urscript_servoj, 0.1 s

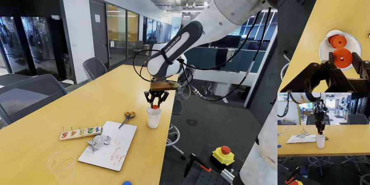R joints -6 1 -8 -136 -2 139 26, 490 -129 145, 2 -2 -100, 63 77 -1, 37. Camera 115 451 547, 59 -68 -42, -74 -67 3
servoj([-0.1118, 0.0167, -0.1385, -2.3723, -0.0313, 2.4197, 0.4565])
rq_move(147)

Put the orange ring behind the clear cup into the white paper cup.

servoj([-0.1179, 0.0480, -0.1395, -2.3420, -0.0055, 2.3997, 0.4359])
rq_move(255)
